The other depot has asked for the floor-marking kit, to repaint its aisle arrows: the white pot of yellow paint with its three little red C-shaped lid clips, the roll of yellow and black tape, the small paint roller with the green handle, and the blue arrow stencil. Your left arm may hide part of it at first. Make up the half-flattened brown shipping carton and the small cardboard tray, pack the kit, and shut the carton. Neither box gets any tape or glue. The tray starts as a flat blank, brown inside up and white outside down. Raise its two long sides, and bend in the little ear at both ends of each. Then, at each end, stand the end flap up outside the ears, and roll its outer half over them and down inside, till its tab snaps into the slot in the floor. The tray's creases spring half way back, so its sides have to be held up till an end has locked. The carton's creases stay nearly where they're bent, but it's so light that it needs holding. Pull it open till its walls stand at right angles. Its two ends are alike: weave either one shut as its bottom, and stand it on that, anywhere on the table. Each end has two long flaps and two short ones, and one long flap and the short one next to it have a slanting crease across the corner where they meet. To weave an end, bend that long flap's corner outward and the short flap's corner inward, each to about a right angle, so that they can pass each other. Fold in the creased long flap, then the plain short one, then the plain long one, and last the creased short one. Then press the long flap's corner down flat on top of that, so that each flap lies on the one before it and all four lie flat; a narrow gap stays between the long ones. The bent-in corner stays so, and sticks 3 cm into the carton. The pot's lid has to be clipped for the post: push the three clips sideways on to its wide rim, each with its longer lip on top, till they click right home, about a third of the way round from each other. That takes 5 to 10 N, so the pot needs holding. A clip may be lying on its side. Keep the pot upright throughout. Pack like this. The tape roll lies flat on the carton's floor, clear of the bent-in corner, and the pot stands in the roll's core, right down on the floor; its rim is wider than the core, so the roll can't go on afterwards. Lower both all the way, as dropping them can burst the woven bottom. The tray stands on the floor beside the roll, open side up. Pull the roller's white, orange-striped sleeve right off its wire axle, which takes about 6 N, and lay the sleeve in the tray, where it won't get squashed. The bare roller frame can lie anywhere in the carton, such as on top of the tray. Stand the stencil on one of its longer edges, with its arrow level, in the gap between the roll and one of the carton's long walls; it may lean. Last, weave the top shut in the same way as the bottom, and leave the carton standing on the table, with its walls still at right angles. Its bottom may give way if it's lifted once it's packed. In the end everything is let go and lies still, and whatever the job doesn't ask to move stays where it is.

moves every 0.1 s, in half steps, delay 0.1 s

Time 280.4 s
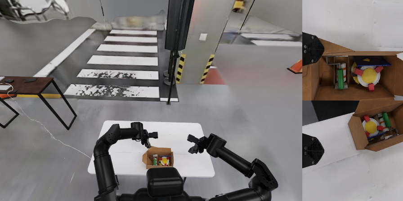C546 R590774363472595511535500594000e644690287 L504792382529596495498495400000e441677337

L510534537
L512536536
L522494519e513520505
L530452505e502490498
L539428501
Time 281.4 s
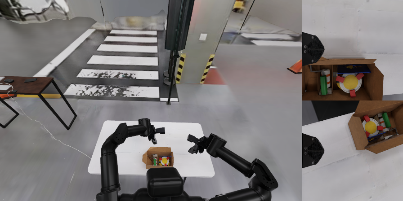C546 R590774363472595511535500594000e644690287 L520784387528596496498496400000e452678340

L545500494
L536500494
L525500498
L521500499
L517502498e508520502
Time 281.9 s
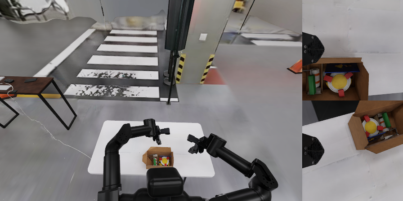C546 R590774363472595511535500594000e644690287 L529784386529596495498496400000e456682341

L515502497e505522503
L517500496
L515500499
L513500499
L507500497
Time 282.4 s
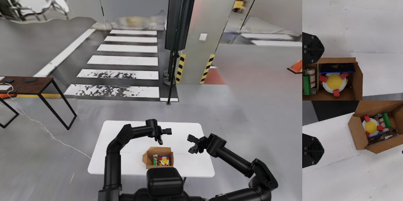C546 R590774363472595511535500594000e644690287 L532784385529596495498496400000e458684341

Le500510500
Le500510502
hold
hold
hold
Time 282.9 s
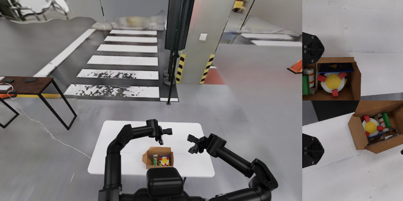C546 R590774363472595511535500594000e644690287 L533784385529596495498496400000e458686341

L507528504
L515556506500502500500
L508546475
L493514449
L499498440e463512500
L510502441e474522498
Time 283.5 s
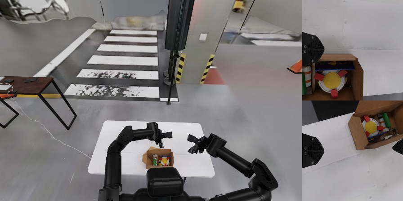C546 R590774363472595511535500594000e644690287 L533790380528596496498497400000e457690341

L518522439
L513536445
L505542444
L501540441
L500494463
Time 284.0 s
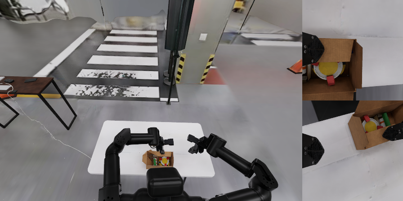C546 R590774363472595511535500594000e644690287 L535798366529596496497497400000e453694341

L500448484e484492498
L503428505e486482499
R473510494 L493442503
R445522489 L478456499
R426528481 L469458501
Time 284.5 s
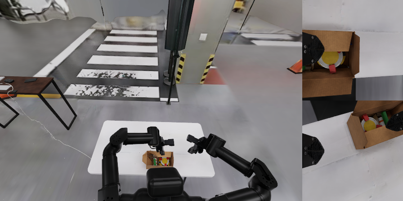C546 R585776362472595512536499593000e643690289 L533786364529596495497495400000e448692340

R456518488 L482474500
R460516489 L463490500
R449522488500502500500 L440500494
R435526481 L425502497
R454518485 L449500497e452506485
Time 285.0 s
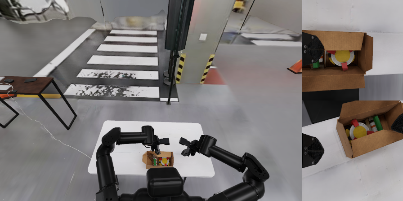C546 R572781359472595512537499593000e640692297 L521783363529596495497495400000e437689337

R461522491e487522522 L448500496e453508483
R463530493e484528525 L440502492
R453536489 L427504496
R471524493 L448502496
R479520501 L448500496
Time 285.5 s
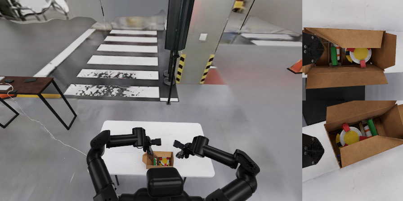C546 R562788357471595511536500593000e636696303 L506784362529596495498495400000e423689331

R484522509 L438500494
R477526509 L425502497
R484520507 L448502496
R479514501 L448500496e460508468
R471512500 L438500494e454510459
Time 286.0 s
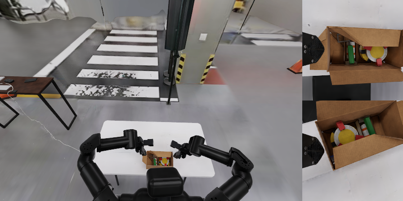C546 R559792360472595512537499593000e632699308 L491784361528596495497496400000e412688324

R463512500 L428502494
R473508500 L450502495
R466514496 L478500499
R454524494
R446534492
